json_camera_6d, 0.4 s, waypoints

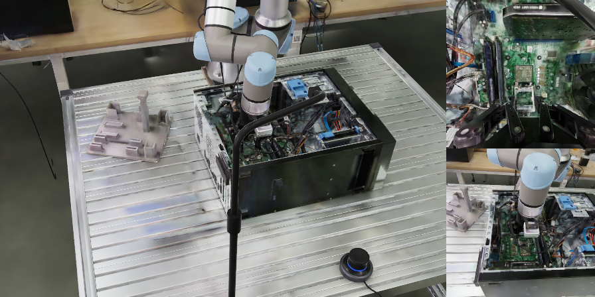R 76 -6 1489, -5 65 76, -96 18 -22, 49. Camera 1030, 1 -75 -67
{"arm": {"position": [0.076, -0.006, 1.489], "rotation": [0.282, 0.741, -0.609, -0.958, 0.183, -0.221], "gripper": 0.049}}

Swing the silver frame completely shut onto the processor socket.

{"arm": {"position": [0.077, -0.009, 1.482], "rotation": [0.268, 0.846, -0.462, -0.958, 0.183, -0.220], "gripper": 0.008}}
